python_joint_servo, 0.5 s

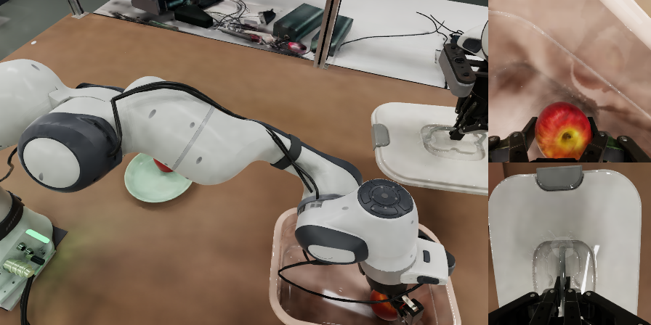R joints 28 -2 -9 -126 0 123 -83, 493 -360 241, 0 0 -100, 98 22 0, 8. L joints -64 69 -26 -57 24 140 -45, 166 -321 34, -4 -36 -93, -64 -70 30, 70. Camera -102 -99 733, 57 22 -79, 36 -93 0
right.servo_j([0.486, -0.030, -0.163, -2.198, -0.008, 2.154, -1.450])
right.gripper.move(0.008)
left.servo_j([-1.119, 1.212, -0.462, -0.991, 0.421, 2.445, -0.777])
left.gripper.move(0.070)

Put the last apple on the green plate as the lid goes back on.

right.gripper.move(0.000)
left.servo_j([-1.041, 0.994, -0.492, -1.226, 0.409, 2.437, -0.805])
left.gripper.move(0.029)
